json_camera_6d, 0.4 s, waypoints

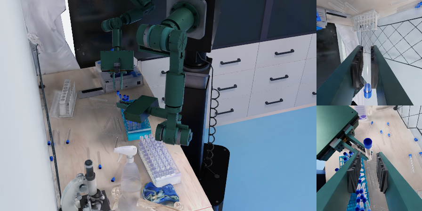R -186 -86 1922, 2 100 -4, -100 2 -3, 23. L -176 -6 1935, -84 -17 51, -52 51 -68, 11. Base. Head 12 65. Camera 1352, 0 -80 -61
{"right": {"position": [-0.186, -0.086, 1.922], "rotation": [0.027, -0.043, -0.999, -0.999, 0.017, -0.027], "gripper": 0.023}, "left": {"position": [-0.176, -0.006, 1.935], "rotation": [0.144, 0.841, 0.521, -0.522, 0.512, -0.682], "gripper": 0.011}, "base": [0.000, 0.000, 0.000], "head": [0.201, 1.127]}

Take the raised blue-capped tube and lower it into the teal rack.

{"right": {"position": [-0.184, -0.062, 1.923], "rotation": [0.019, -0.052, -0.998, -1.000, 0.014, -0.020], "gripper": 0.023}, "left": {"position": [-0.176, -0.006, 1.935], "rotation": [0.144, 0.841, 0.521, -0.522, 0.512, -0.682], "gripper": 0.000}, "base": [0.000, 0.000, 0.000], "head": [0.200, 1.126]}
